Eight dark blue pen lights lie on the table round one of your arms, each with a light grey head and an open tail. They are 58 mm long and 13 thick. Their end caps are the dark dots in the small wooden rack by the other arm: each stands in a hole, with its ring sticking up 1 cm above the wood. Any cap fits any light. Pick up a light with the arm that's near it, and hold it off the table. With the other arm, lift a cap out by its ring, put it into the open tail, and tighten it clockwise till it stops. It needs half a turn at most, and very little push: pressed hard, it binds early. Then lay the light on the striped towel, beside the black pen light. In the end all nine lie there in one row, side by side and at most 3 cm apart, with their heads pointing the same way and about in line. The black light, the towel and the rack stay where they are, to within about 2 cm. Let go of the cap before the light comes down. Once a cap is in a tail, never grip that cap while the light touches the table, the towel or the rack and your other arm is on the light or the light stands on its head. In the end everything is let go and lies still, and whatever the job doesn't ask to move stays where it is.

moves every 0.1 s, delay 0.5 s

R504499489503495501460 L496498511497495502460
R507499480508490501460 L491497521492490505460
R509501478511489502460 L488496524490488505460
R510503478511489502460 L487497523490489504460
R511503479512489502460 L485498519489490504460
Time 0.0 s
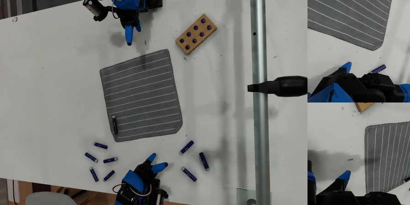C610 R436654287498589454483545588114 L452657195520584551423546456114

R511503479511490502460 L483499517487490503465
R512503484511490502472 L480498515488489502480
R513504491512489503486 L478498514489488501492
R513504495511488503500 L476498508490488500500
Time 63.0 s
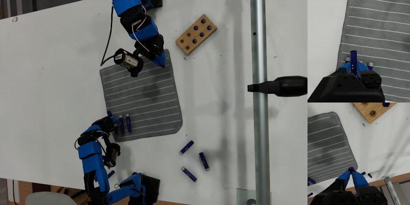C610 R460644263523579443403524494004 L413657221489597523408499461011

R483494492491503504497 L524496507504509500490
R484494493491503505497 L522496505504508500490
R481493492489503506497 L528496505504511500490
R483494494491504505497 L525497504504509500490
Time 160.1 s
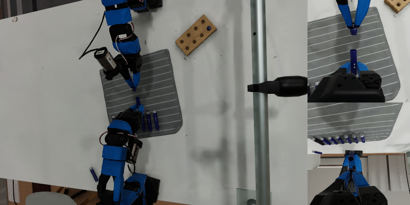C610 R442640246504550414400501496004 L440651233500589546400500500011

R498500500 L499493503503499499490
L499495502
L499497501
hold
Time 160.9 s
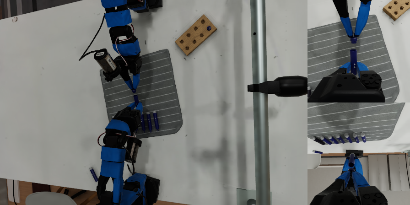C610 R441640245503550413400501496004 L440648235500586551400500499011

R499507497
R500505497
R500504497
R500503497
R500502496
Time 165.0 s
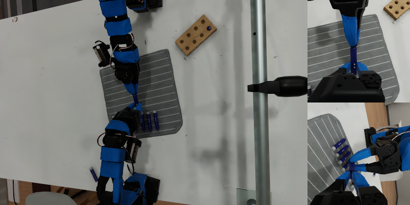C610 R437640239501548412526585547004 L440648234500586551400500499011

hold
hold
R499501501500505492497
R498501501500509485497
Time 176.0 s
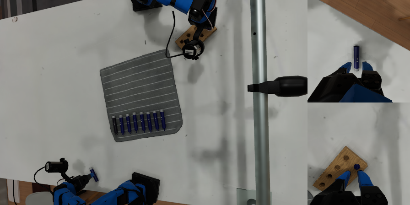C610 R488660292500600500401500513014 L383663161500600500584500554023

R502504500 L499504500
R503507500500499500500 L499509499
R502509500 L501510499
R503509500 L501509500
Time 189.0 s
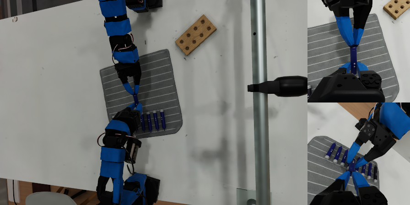C610 R435640240500549413580553530004 L440648234500587550400500499011

R498502501498510483497
R500500500500500500497
R500500500500500500497
R499501500500503495497
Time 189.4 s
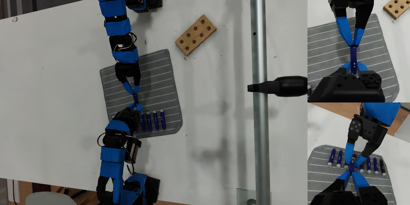C610 R434641240500549413594530517004 L440648234500587550400500499011

R499500500500502497497
hold
hold
R500501501499505492497 L500500501
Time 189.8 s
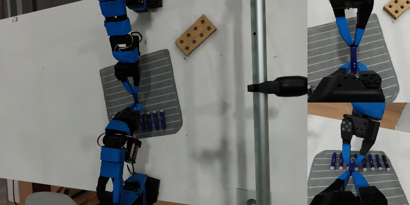C610 R434642241500549413598518510004 L440648234500587550400500499011

R500502501499509485497 L501500501501500500490
R499502501499510483497
R499502501499510483497
R500502501499510483497
R500502501499510483497
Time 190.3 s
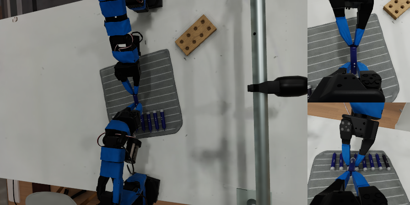C610 R434642241500549413598516509004 L440648234500587550400500499011

R500501501499509484497
R500502501499509484497
R500500501498506490514
R500498502499502497511
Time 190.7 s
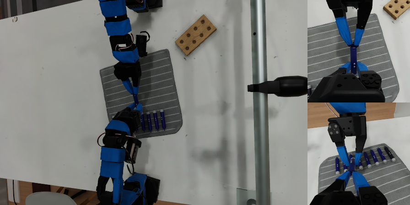C610 R434643241500549413599490494005 L440648234500587550400500499011

R500497505500500500507 L502507488493496497490
R499498509502501500500 L505514476487492495490
R500497508 L507515476482491494490
R500498507 L508513482480490495490
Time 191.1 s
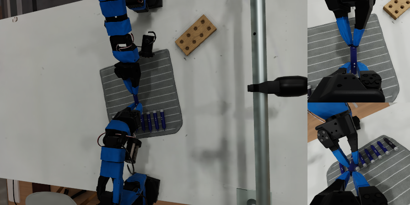C610 R434643242500550413593468481006 L440648234500586550400500499011

R500498507 L508508487483490496490
R500498508 L507508486483490497490
R500498509 L507509485482489498490
R501499510502500500500 L507508486482489499490
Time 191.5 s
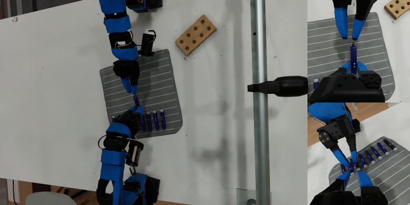C610 R434642243499548412592467481014 L441649231501589546400505492011

R501500510504500499500 L504506490488472496490
R501500509505500499500 L500503495494453494490
R501500508504500500500 L499504494495450494490
R501501507504500499500 L500503494495451494490
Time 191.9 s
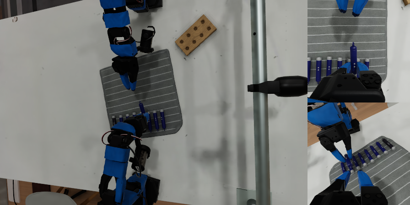C610 R434640245499548412592467481014 L445652226502597526403508475011

R500503507505500499500 L500503494495451494490
R501503508505500500500 L499503495496451494490
R501500506503500500500 L499503495496452494490
R500498504 L499504494495451494490
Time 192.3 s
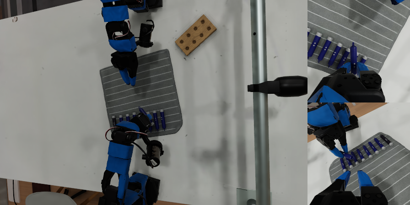C610 R434640249499552415592468479014 L446653224502599516430512430011

R500499505503500499500 L500503494495451494490
R501501506504500499500 L500503495495451494490
R503501506504499500500 L500504495495451494490
R504501506504498500500 L499504496496450494490
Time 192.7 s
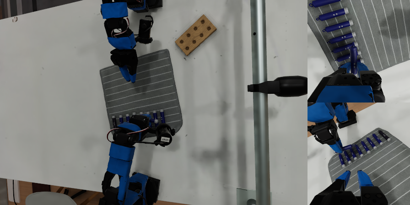C610 R434640251499557418592469477014 L446653224502599515500515401011

R504501506504499499500 L499504496495449494490
R503500506504499499500 L500503496495450494490
R502500506504499500500 L505507495494467497490
R502499505503499500500 L510512494492484499490
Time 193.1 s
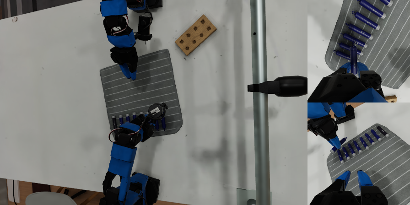C610 R434641253499561421592470476014 L447653224502599516570510429011

R502500505503500499500 L512515493491487500490
R502500506504499499500 L512515494491487501490
R502499505503499500500 L510517494490491502490
R502499504502499500500 L507517495491494502490
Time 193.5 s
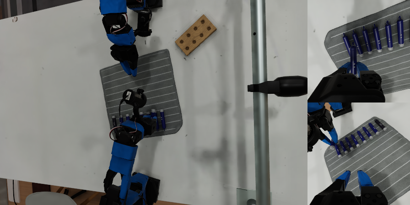C610 R434642256499567425592472474014 L447653224503599516600498494011

R502499503 L505515495492495502490
R502499502501499500500 L503511495494497502490
R502499503502499499500 L501509495496498501490
R502499503 L500510496497500501490
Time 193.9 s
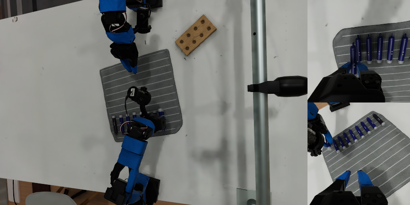C610 R434643258499571429592473472014 L452658224502600509599496514011

R502499503501499500500 L500511495496500501490
R502499503 L499509495497500501490
R503499503502499500500 L499509495496501501490
R502500504503499500500 L499511494496500501490
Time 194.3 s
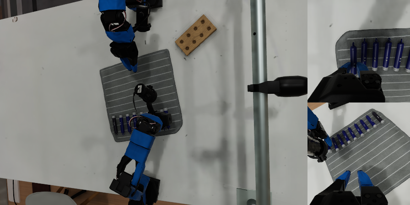C610 R434643259499573431592474471014 L455662224501600504598498520011

R502500504503499500500 L499511494496500501490
R502500502 L499507494496500501490
R502499500 L498505494496500501490
R502499500 L498504494496500501490
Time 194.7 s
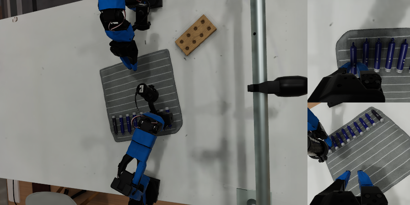C610 R434643260499574433592475471014 L456665224501600504598498520011

R502499501 L498504494496500501490
R502500501 L498504494496500501490
L498504494496500501490
L499503496497500501490
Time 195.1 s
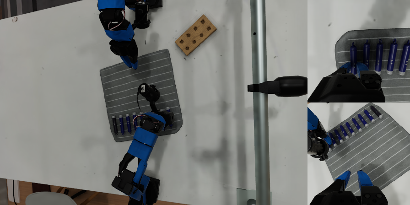C610 R434643261499576435592475470014 L456666224501600505598498520011

L499502497
L500501498
hold
L506497499499503500514
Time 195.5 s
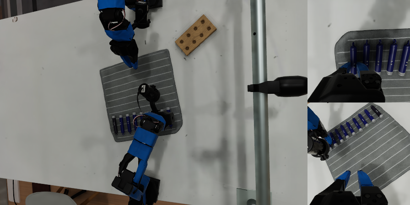C610 R434643261500576436592476470014 L456667224501600504598498520011

L512492500498505501513
L509478501501504500510
L502465502505501498500
L497467491511500496500
L492474480515500494500
